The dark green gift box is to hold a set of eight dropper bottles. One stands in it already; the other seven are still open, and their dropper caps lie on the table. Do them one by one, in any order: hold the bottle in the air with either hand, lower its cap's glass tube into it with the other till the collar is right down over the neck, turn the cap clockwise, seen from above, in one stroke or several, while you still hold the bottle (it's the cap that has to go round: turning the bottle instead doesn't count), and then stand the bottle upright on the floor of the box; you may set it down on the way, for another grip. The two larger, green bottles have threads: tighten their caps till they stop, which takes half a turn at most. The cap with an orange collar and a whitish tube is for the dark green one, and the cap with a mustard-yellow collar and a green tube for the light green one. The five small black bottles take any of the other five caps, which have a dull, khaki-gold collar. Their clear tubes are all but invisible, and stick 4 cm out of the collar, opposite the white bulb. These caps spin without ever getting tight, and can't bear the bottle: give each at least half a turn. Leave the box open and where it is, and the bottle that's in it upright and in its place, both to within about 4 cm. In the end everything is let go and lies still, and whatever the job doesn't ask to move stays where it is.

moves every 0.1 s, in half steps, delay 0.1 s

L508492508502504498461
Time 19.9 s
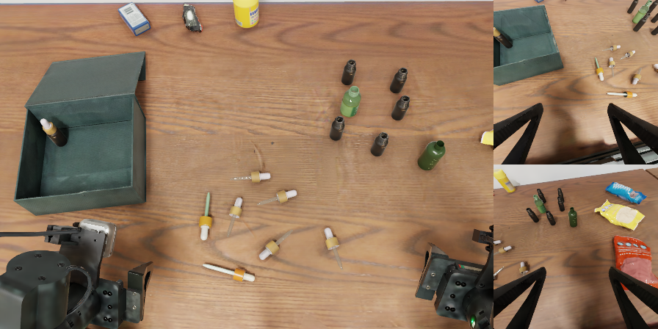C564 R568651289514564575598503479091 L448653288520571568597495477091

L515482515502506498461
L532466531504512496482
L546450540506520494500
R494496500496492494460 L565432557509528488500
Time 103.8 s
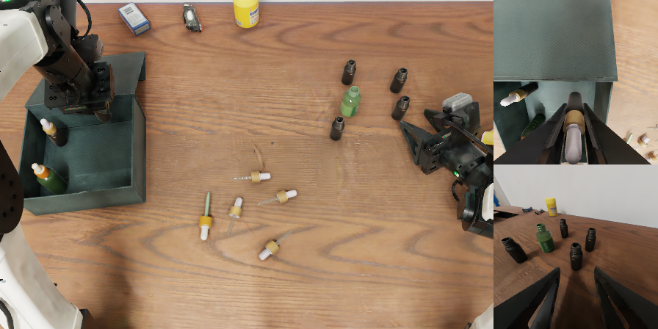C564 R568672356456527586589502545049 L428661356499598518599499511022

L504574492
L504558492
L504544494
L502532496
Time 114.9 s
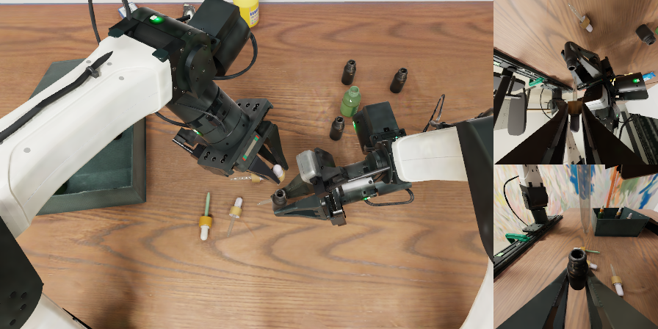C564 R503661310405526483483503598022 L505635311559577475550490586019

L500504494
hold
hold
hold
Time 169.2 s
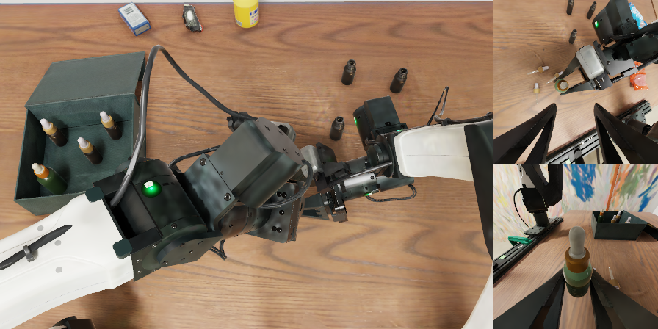C564 R503658311405525482482502598033 L506636303541581542589474462052

L490526539552498534500
L496528550533476522500
L501534552521468513492
L496534544514468507492
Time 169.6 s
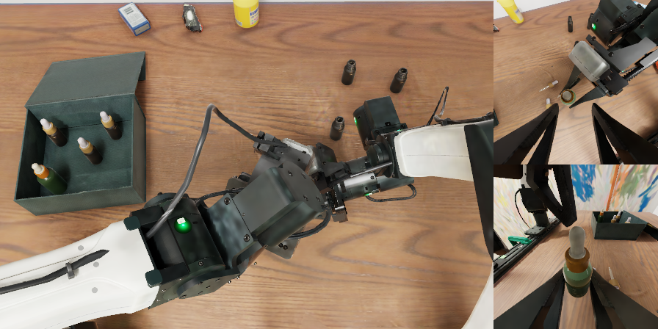C564 R503658311405525482482502598033 L507643308530574560590499456043

L494522532512476501500
L491516524510484500500
L491504516508488500500
L489498513506490500500
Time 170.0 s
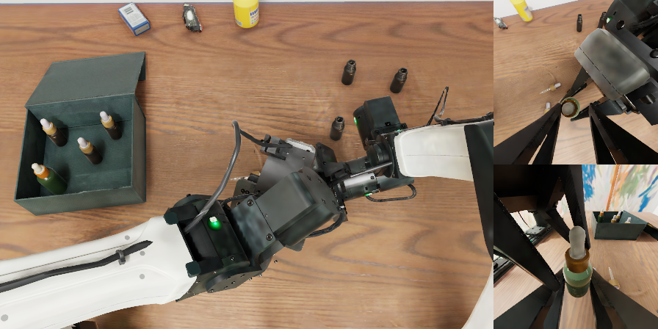C564 R503658311405526482482502598033 L508648311526573563592500462039

L491496512506492500500
L490494510506492502500
L492494510504492502500
L492494510504492502500
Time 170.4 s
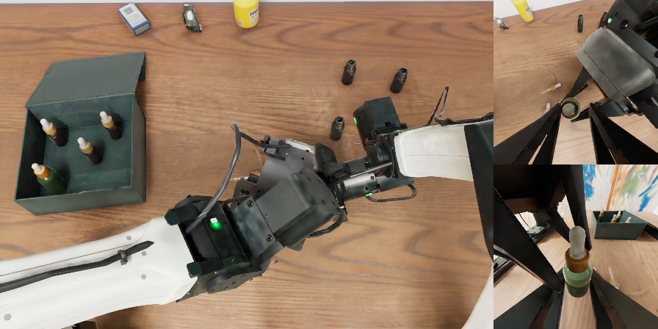C564 R503658311405526482482502598033 L507648312526572564593500463039

L492494508504494500500
L496492506
L498494504
L498494502
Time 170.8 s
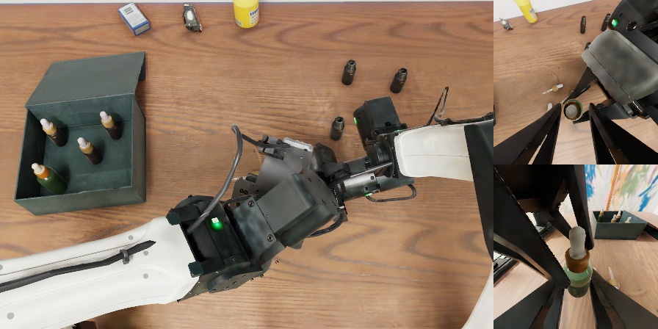C564 R503658311405526482482502598033 L507648312524572565594501465039

L500494500
L500496500
L502496500
L502496500
L502496500
L502496500
L502496500
L502496500
L502496500
L502496500
L502496500
L502496500
L500496500
hold
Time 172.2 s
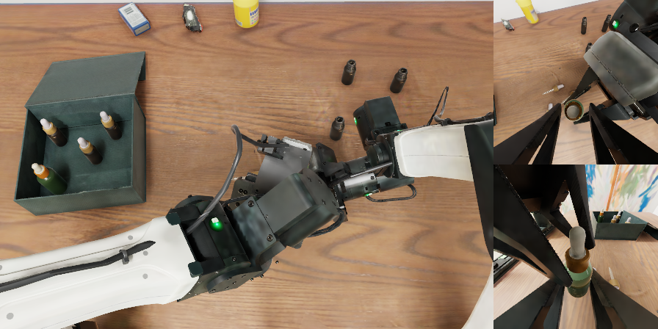C564 R503658311405525482482502598033 L507647312524571566594501465039

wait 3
L500506500
L498510502
L498510502
L498510502
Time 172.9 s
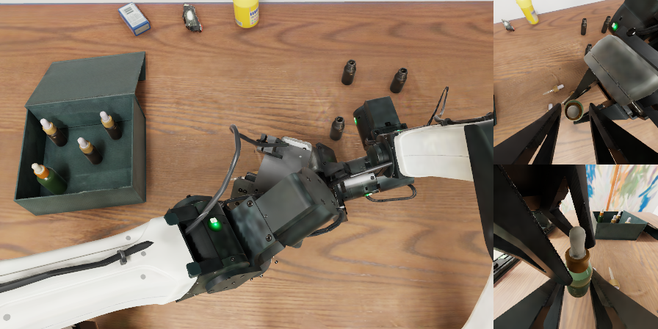C564 R503658311405525482482502598033 L507647313524571566594501465039

L498512500
L498512500
L498512500
L498512498
L496514498
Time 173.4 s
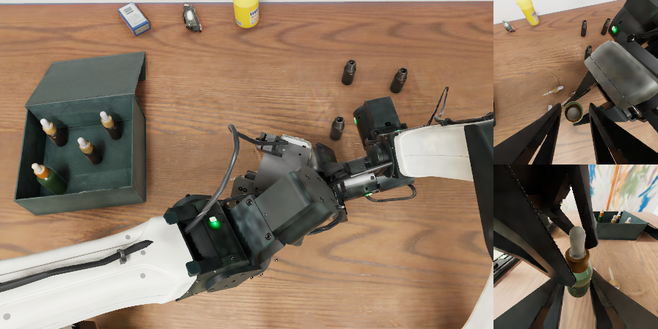C564 R503658311405525482482502598033 L507647313525571567594500465039

L496512496
L498510498
L500506498
L500504498
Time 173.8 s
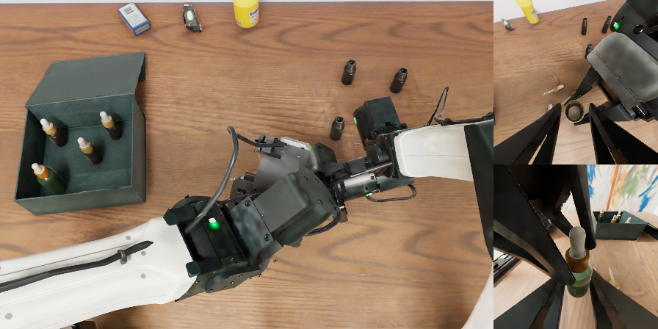C564 R503658311405525482482502598033 L506648313524571566594500465039

L500504500
hold
L500502500500500502471
L500502500500500502471
L500504500500500502487
L500502500500500500489
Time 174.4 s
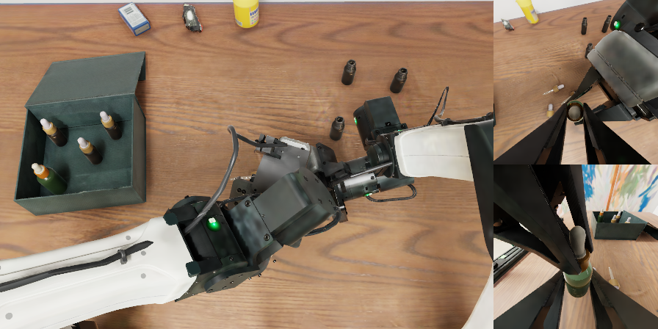C564 R503658311405525482482502598033 L506648313524571566594501465022

L500502500500500500489
L500502500500500500489
L498502498500510500490
L496500498500520498490
L496502496500534500490
R498494498 L496502492500546500490
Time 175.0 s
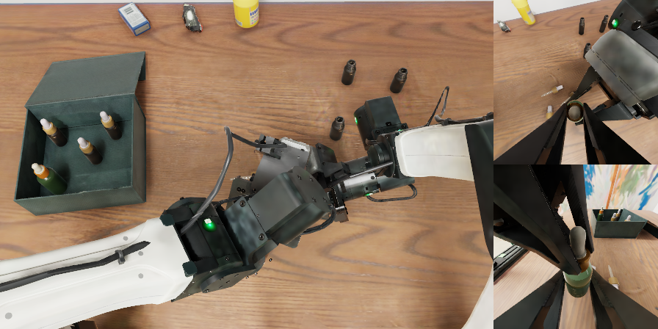C564 R503659311405527483483502598033 L507648313530570564591499458022

R500494498 L496502490500554502490
R500494498 L496504490500558506490
R498494500 L498504490502560506490
R498496500 L500504490502560506490
